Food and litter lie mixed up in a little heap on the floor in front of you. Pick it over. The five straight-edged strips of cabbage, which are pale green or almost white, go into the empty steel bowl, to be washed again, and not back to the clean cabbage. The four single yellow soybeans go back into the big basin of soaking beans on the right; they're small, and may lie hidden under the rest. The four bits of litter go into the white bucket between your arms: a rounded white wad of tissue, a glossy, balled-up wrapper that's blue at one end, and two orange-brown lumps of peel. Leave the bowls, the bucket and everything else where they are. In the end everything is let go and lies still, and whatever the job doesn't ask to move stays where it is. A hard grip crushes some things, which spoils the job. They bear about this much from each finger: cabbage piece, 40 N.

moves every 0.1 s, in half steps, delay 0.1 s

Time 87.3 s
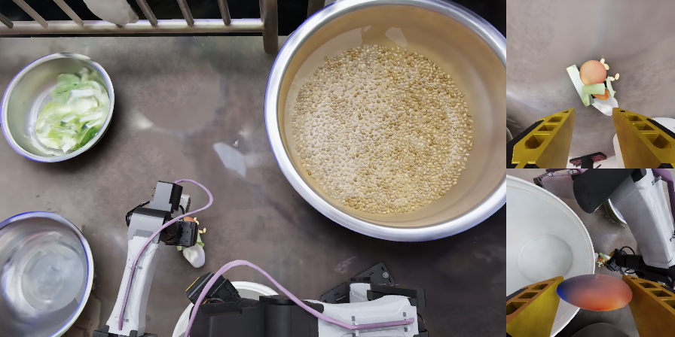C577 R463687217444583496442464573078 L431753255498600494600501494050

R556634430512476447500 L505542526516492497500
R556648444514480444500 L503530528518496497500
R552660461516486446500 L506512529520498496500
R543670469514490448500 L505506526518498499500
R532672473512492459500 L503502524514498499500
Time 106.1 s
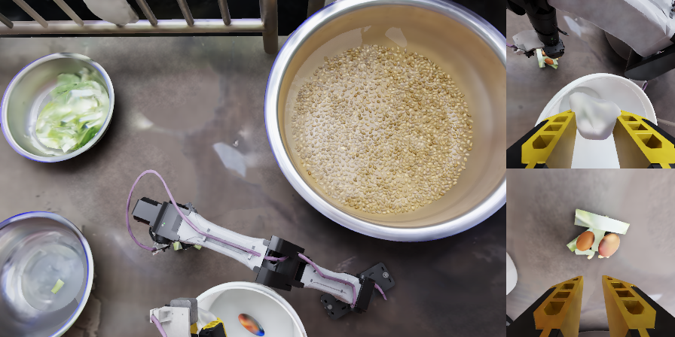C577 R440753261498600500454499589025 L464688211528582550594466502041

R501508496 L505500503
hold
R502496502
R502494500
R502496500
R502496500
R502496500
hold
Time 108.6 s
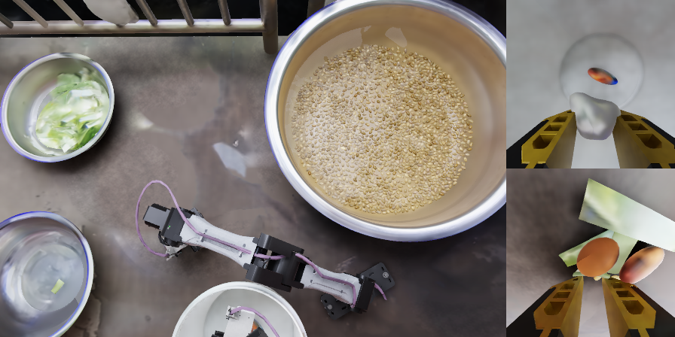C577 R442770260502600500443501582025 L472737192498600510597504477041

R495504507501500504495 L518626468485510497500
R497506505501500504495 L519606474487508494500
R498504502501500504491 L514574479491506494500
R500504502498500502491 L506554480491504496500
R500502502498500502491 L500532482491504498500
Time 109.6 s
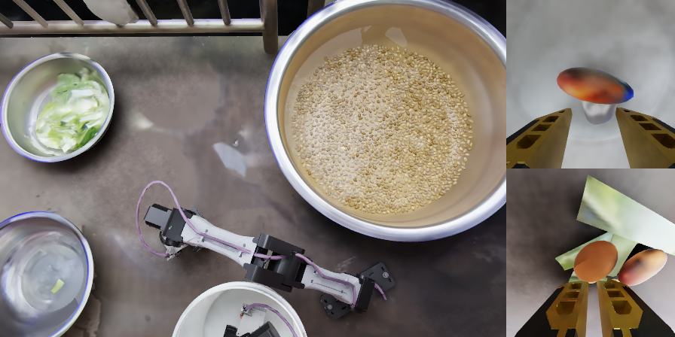C577 R442771260500600501443500582011 L477761189503600505596499472059

R536388519502516512500 L478426490497500505500
R554356528503524514500 L480374502504498499500
R583340537500536512500 L481328516513496493500
R600344542498544511500 L472312524517492493500
R620360542495550507500 L453318530517488495500
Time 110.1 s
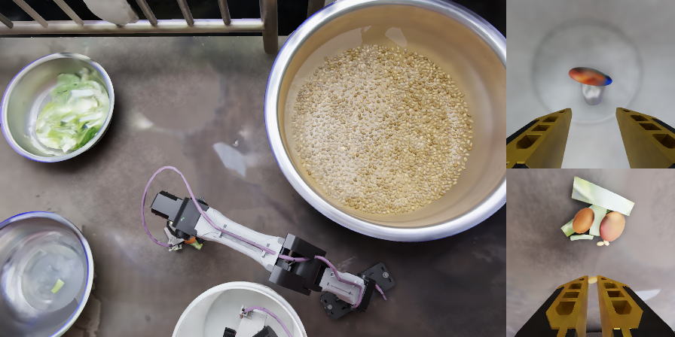C577 R449752266492600504453493588011 L479742191508599509596495472060

R628374540493554505500 L443332531518484497500
R634382539495558507500 L434338535519480494500
R634384537496560511500 L432338540522478490500
R629394534496562513500 L423346554524472485500
R623400533497562515500 L417356565525466483500
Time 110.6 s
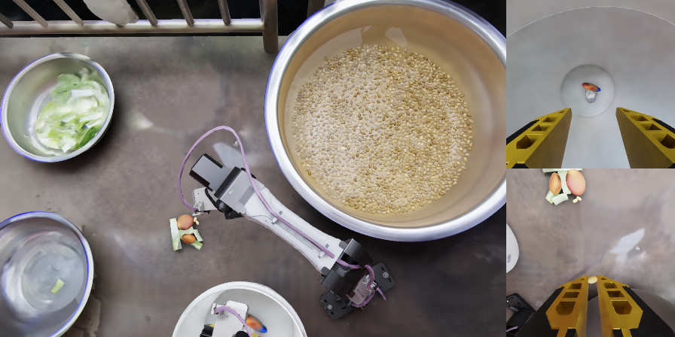C577 R473728279487599509487489598011 L474707203519594528598485483060

R605422524496556511500 L409398577518462488500
R589438519496548509500 L409436585511460494500
R561454509496536509500 L405504598493462505495
R539458503498526509500 L402546605483464509495
R519464494500516510500 L405588600472472514491
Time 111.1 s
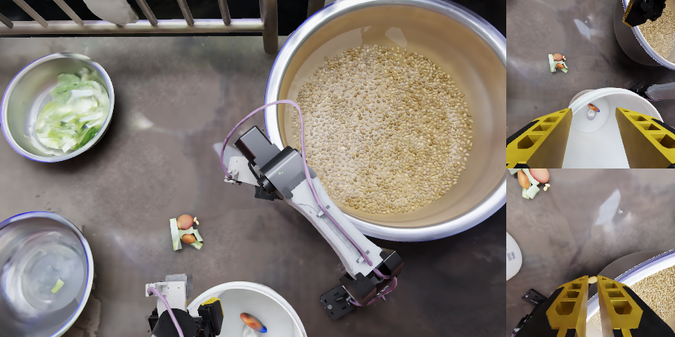C577 R493718287486598513519490598011 L457689223517588545597477510057

R506466491502510508500 L413610588466480513492
R502468489502506508500 L427624577463492511491
R502470489502506508500 L436638569461500512494
R502472491503506507500 L441648564461506510491
R500472492503504507500 L443652562461508508493
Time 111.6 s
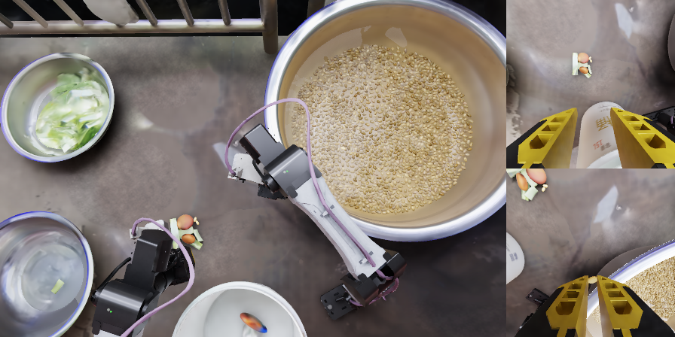C577 R494717287486598513523491597011 L439712242501597525596491528043

R501474494503504507500 L444652560466510503492
R499482496501502506500 L444648556470512502495
R500494498 L453626550479512498500
L459608543483512497500
L474572532491510496500
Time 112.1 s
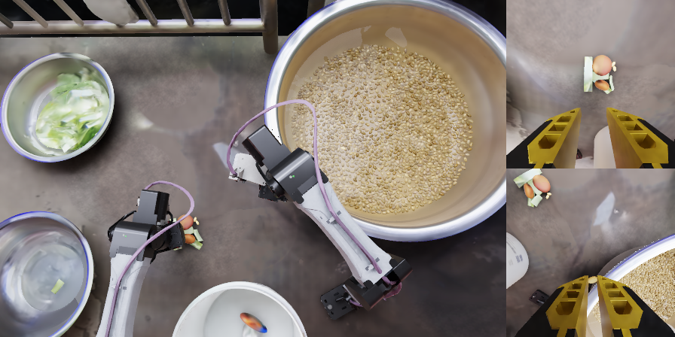C577 R494713286483597514525490596011 L427743254497600503596502526034

R500504502 L484546523495508495500
R500504502 L494518509499506496500
L499504504
hold
L501500494
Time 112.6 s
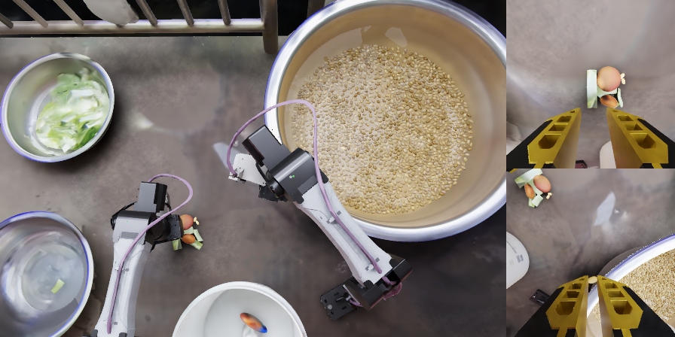C577 R494713286483597514525490596011 L424751258498600501597502523034

L500500492
L500500492495500497500
L498500492
L498500492
L499500494
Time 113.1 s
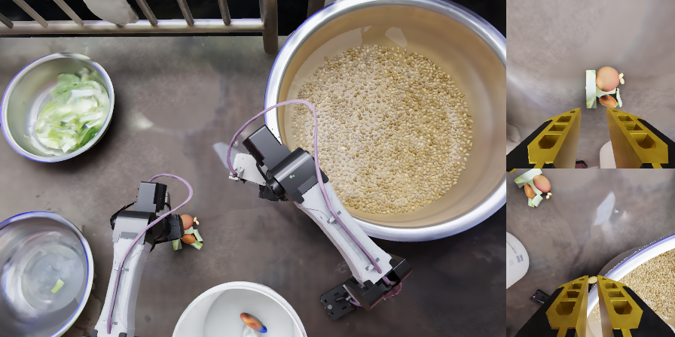C577 R494713286483597514525490596011 L424751259499600502597501522034

L499502494
hold
hold
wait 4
R514496508502510502500 L503506483
R528490517505518503500 L506508466
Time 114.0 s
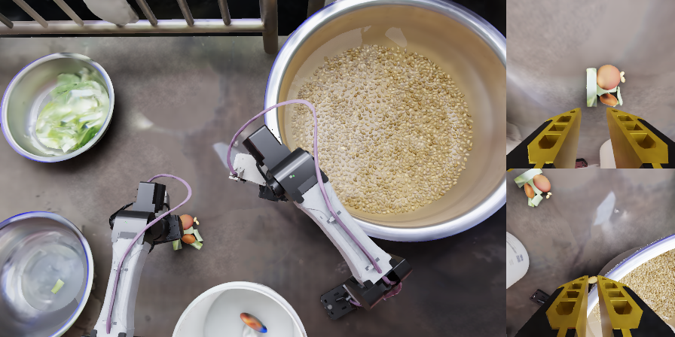C577 R494713286483598514525491596011 L424751258499600500597501523034

R571482539506544511500 L510524447
R605470557509566517500 L515518450508502498500
R629476567510582518500 L513518475518500499500
R628490571508588519500 L515528501520500498500
R614536563501584514500 L514534518520500498500
